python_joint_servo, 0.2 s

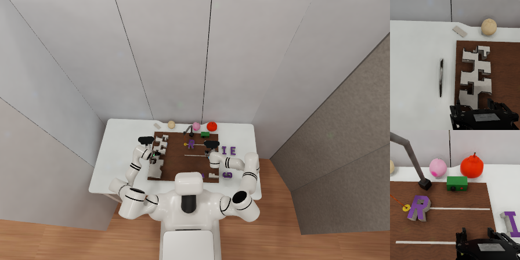R joints 58 95 -158 -85 26 62 92, 434 -134 71, 52 0 -86, 0 -100 0, 50. L joints -22 -103 98 97 -27 -87 -31, 386 267 107, 35 2 -94, 7 -100 0, 61. Camera -140 -18 1452, 48 0 -88, 3 -100 1
right.servo_j([1.006, 1.650, -2.752, -1.487, 0.457, 1.082, 1.599])
right.gripper.move(0.050)
left.servo_j([-0.376, -1.795, 1.717, 1.697, -0.467, -1.525, -0.542])
left.gripper.move(0.061)

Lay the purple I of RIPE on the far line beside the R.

right.servo_j([0.928, 1.547, -2.770, -1.572, 0.426, 1.046, 1.602])
right.gripper.move(0.049)
left.gripper.move(0.062)
